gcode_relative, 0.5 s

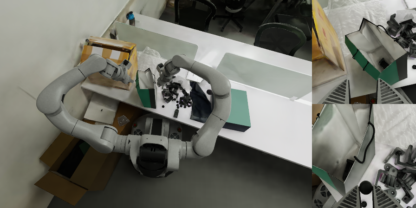R 534 0 256, 25 18 -95, 59 -80 0, 20. L 478 217 368, 44 -13 -89, -45 -89 -9, 45. Camera -178 -13 1317, 45 3 -89, 9 -100 2

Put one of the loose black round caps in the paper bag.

T1 G91 G1 X5.8 Y29.5 Z2.0 A0.3 B-1.1 C0.3 S0.0
T2 G91 G1 X-5.9 Y8.2 Z6.8 A-0.7 B0.3 C-0.8 S45.5
